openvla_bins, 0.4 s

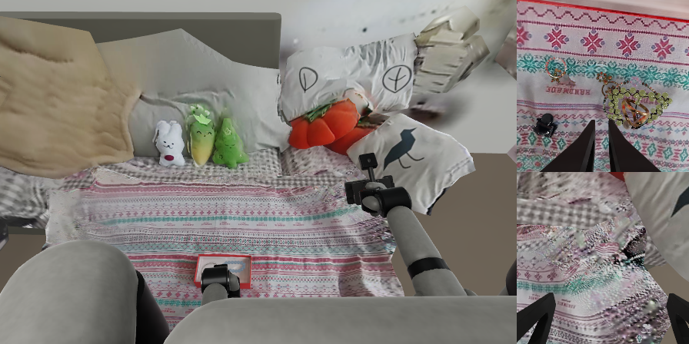R 337 49 813, 13 -8 99, 97 -17 -14, 89. L -105 424 771, -1 69 72, 99 -7 8, 11. Base. Camera 901, 0 -69 -72

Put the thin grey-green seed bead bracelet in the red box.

128 128 128 128 128 128 252 128 133 131 127 128 128 30 128 128 128
